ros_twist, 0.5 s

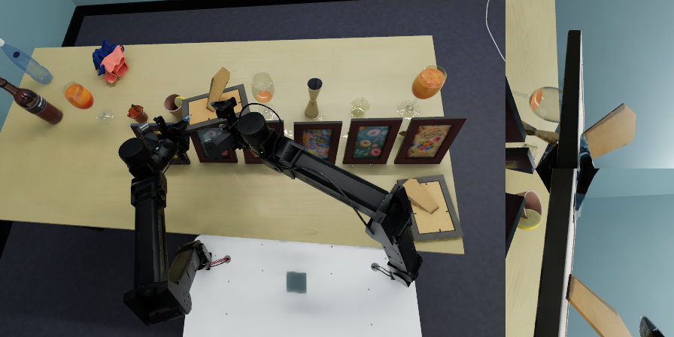R 372 212 276, 61 75 -24, 27 9 96, 81. L 364 306 259, 90 -35 -25, 29 7 95, 13. Camera -14 11 943, 33 14 -93, 5 -99 -13

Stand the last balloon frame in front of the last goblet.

right_twist: {linear: {x: -0.018, y: -0.012, z: 0.006}, angular: {x: 0.00, y: 0.01, z: 0.00}}
right_gripper: {position: 0.082}
left_twist: {linear: {x: 0.000, y: -0.001, z: 0.000}, angular: {x: 0.00, y: 0.00, z: -0.01}}
left_gripper: {position: 0.000}
